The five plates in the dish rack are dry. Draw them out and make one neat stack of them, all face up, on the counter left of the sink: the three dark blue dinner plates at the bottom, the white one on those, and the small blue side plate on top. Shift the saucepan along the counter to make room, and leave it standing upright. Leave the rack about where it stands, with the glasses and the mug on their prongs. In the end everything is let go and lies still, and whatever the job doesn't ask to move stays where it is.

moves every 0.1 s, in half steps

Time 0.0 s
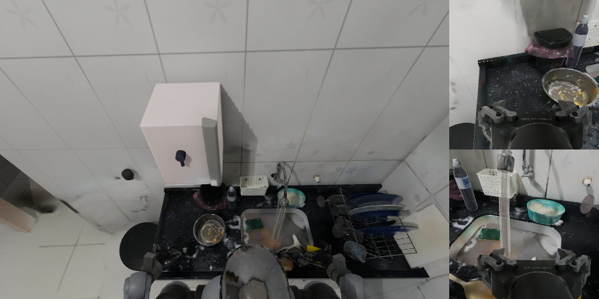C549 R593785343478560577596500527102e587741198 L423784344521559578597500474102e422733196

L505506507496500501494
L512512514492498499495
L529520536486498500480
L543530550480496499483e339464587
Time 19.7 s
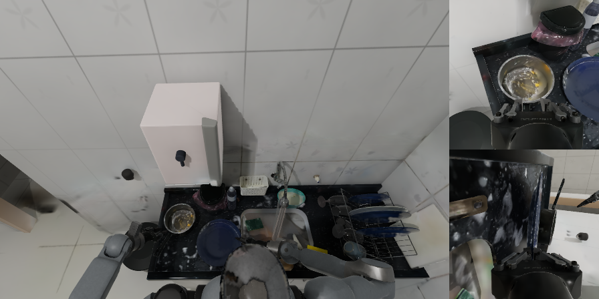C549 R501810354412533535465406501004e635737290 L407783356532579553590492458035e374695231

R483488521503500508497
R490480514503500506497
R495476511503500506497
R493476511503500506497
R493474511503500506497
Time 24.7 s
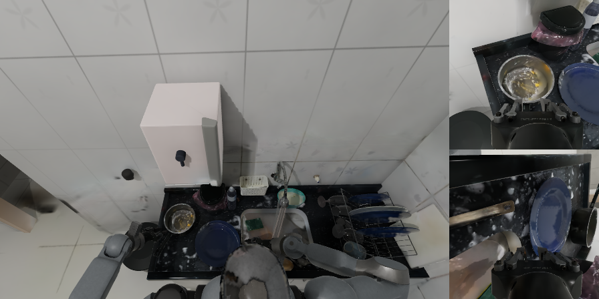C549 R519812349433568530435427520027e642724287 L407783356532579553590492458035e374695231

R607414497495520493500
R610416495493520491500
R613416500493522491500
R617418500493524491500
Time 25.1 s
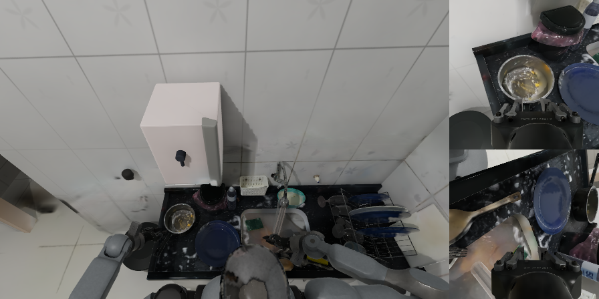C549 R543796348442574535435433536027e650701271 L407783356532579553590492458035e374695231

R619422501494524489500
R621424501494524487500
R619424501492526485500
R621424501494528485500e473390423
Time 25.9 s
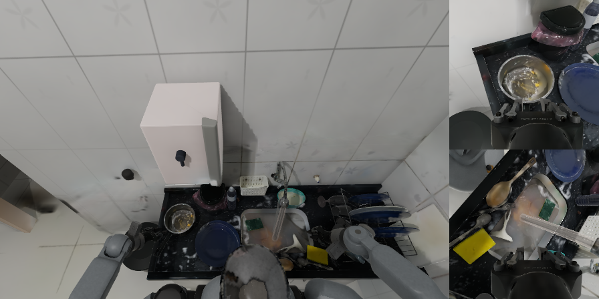C549 R593767345475589539445454569027e640662240 L407783356532579553590492458035e374695231

R622418503495530480500
R624416503493532479500e459442467
R622414503493532477500e463444483
R623418499490534475500
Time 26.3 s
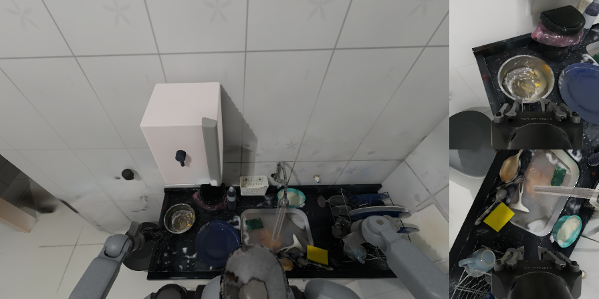C549 R618751343498594535457467584027e633652234 L407783356532579553590492458035e374695231

R619418497489534477500
R621418499489534477500
R623422501488538475500
R623426499486538476500
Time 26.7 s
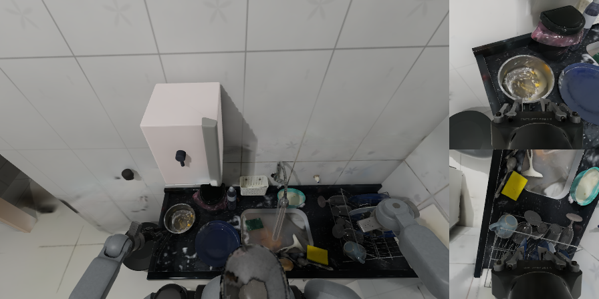C549 R643736341522595522477483596027e630644238 L407783356532579553590492458035e374695231

R617444502487534478500
R618458504487534478500e482446571
R609474501487532480500e479446580
R605478501487532480500
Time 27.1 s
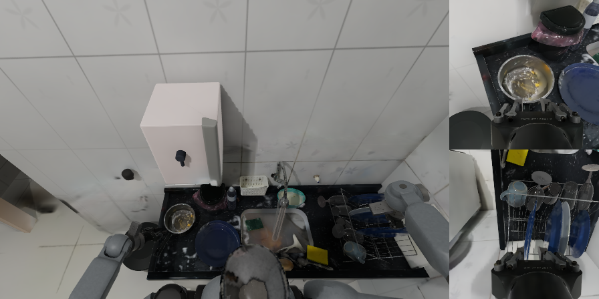C549 R666729341540591505499494600027e627635251 L407783356532579553590492458035e374695231

R575486502490522487500
R549488503495512493500
R523492503497506496500e481478525
R507496503e482478517
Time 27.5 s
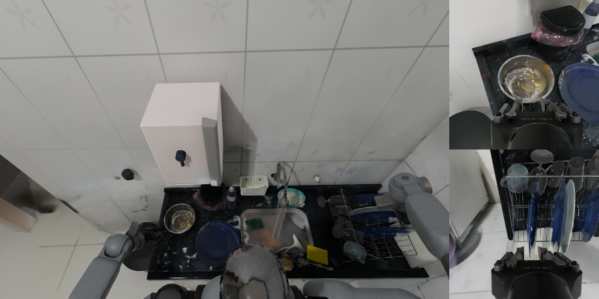C549 R675727341544590498507498600027e626632259 L407783356532579553590492458035e374695231

R504498499
hold
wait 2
R504508501
R508518501
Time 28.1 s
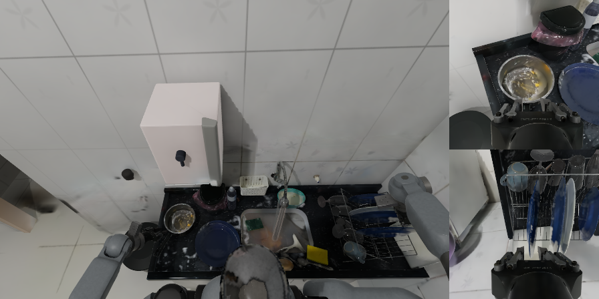C549 R676728341545589498507498600027e625632260 L407783356532579553590492458035e374695231

R516534498
R522546495e506504513
R522548495e506506513
R520542495
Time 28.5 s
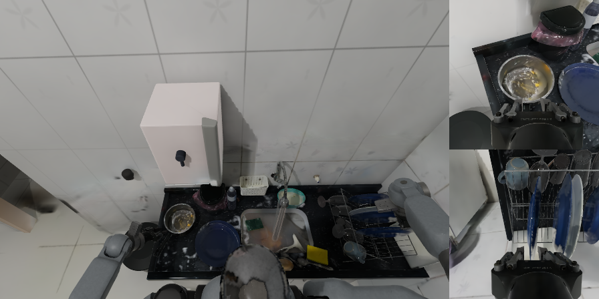C549 R680736341545589498507498600027e627633262 L407783356532579553590492458035e374695231

R520538499
R520540497
R518538497
R516534498
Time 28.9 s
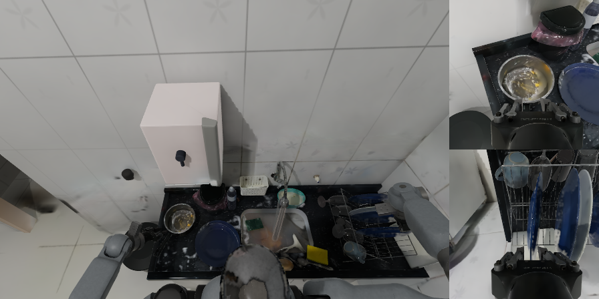C549 R683743341545589498507498600027e630636265 L407783356532579553590492458035e374695231

R512524498
R508516499
R504508499500498500474
R502504500500498500474
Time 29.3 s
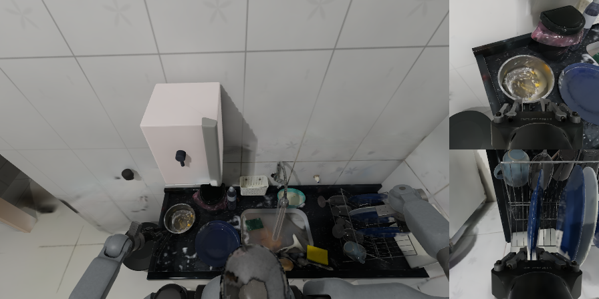C549 R685746341545589499507498600010e631638265 L407783356532579553590492458035e374695231

R500502500500500500484
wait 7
R499490496
R499480496
R497452492
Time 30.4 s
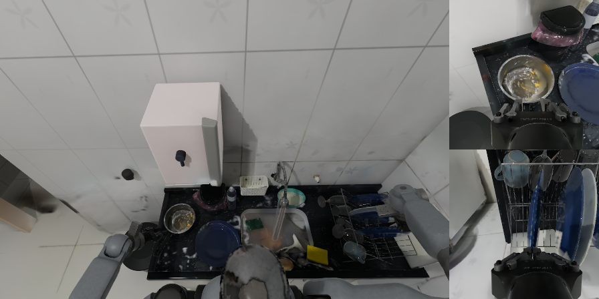C549 R684744341544590498507499600004e630637264 L407783356532579553590492458035e374695231

R499426490
R490400487
R479386491
R455386496505498495497
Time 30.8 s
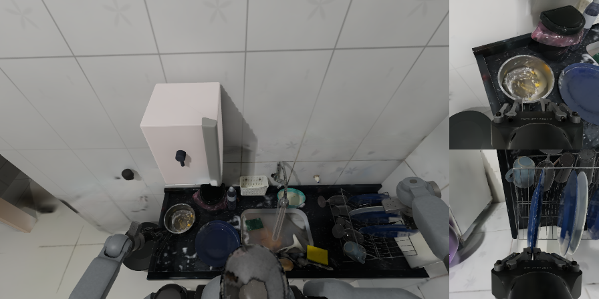C549 R679727337543590497508500600004e623630259 L407783356532579553590492458035e374695231

R435396499505498495497
R405424501e430448478
R390444505e423444487
R378466507
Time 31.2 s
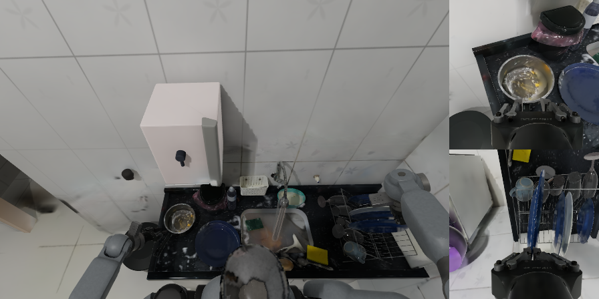C549 R659715336544590498508498600004e611621254 L407783356532579553590492458035e374695231

R374480508
R370494512
R373502514502494498497e435464515
R391510515506484499497e447474499
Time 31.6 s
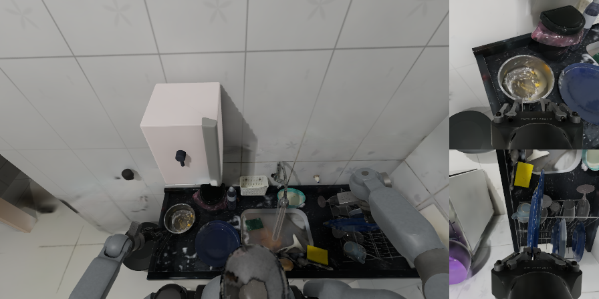C549 R632716338543590500506498600004e602615254 L407783356532579553590492458035e374695231

R414512518510478499497
R436518519515468504497
R455518523521458507497
R469526523524454511497
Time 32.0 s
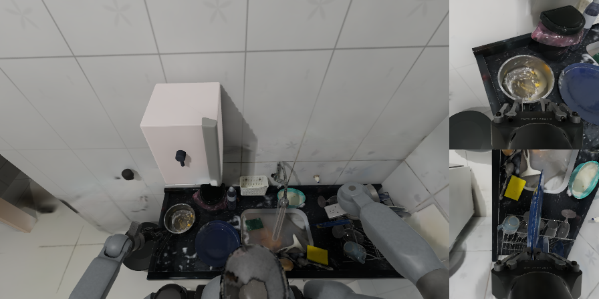C549 R620720342537591520481487597004e604619245 L407783356532579553590492458035e374695231

R475534522522452511497
R480546519520452511497
R485552520520454511497
R488560512518454514497
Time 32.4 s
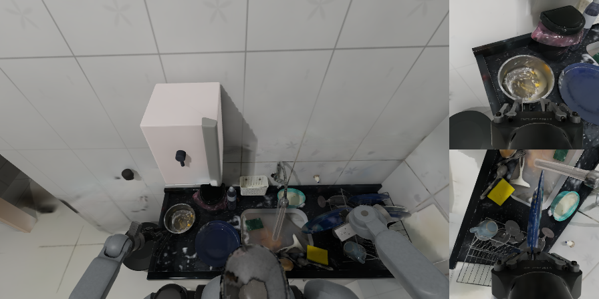C549 R617731346519589542449472582004e615633232 L407783356532579553590492458035e374695231

R487566506516452514497e546582443
R482572490514454514497e532578441
R477574479514454516497
R467578454512456516497
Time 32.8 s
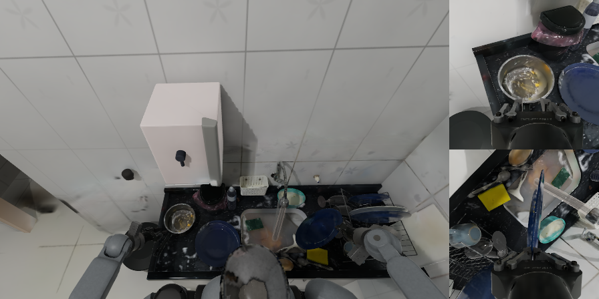C549 R613747343494585553426461555004e621647221 L407783356532579553590492458035e374695231

R461578439511458519497
R444576429507460521497
R433574427503466524497e496508488
R415568439504470528497e513492520
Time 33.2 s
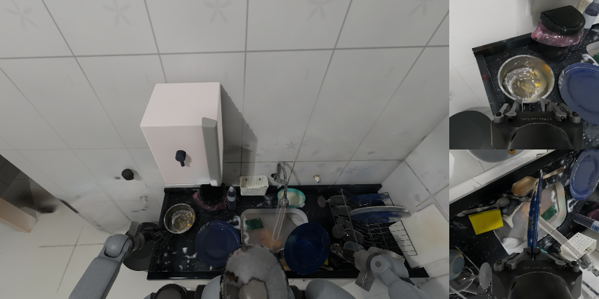C549 R600763328467579551420448529004e622654215 L407783356532579553590492458035e374695231

R404570447502470528497
R387564472502472528497
R380556491504474530497e576540578
R372548512508478531497e583554599
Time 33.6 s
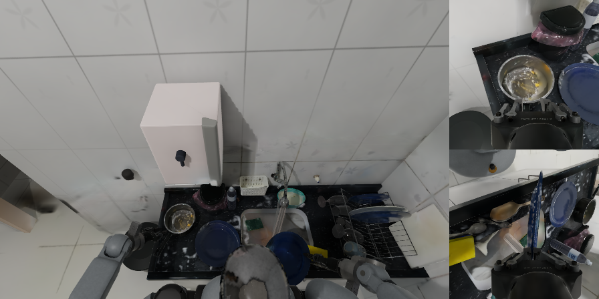C549 R578777324443569544427433512004e633661228 L407783356532579553590492458035e374695231

R373550518504480530497
R373544532504484528497
R375542542506486527497
R376538550506490525497
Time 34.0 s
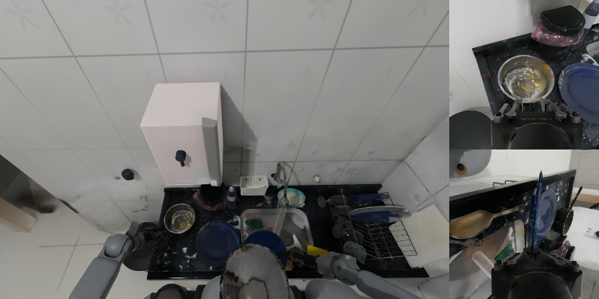C549 R553787331428556540440420503004e647680251 L407783356532579553590492458035e374695231

R378538552503492524497
R382534551503492522497
R388534550501494522497
R396532547501496520497
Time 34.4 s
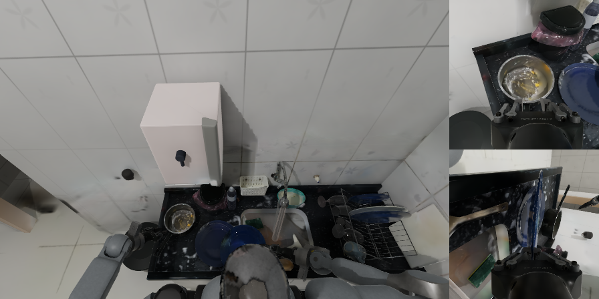C549 R530796341419545538452412500004e649703274 L407783356532579553590492458035e374695231

R399530545501496518497e474606574
R401528544500496516497e464606562
R404526548500498516497
R408524547502498516497
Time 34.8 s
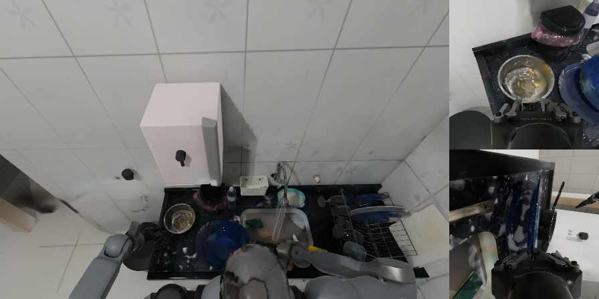C549 R511804349414537536460408500004e642723288 L407783356532579553590492458035e374695231

R412522547502498516497
R436512535502500512497
R457502526503500510497
R480492515503500506497
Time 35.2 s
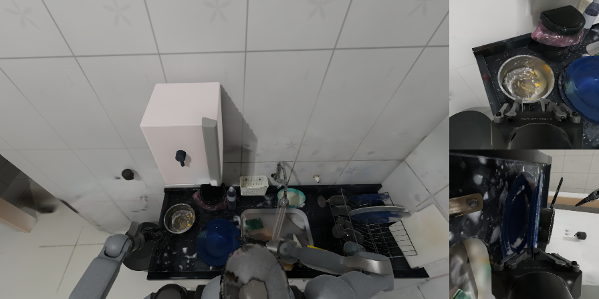C549 R500809354412532535466406500004e635734296 L407783356532579553590492458035e374695231

R489486510
R495484509e499506494
R493482507e499506494
R495484505
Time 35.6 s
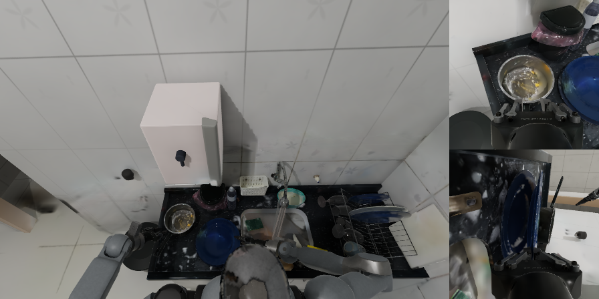C549 R499809355412532536466406500004e634735295 L407783356532579553590492458035e374695231

R495484505
R495486505
R496490503
R496492501
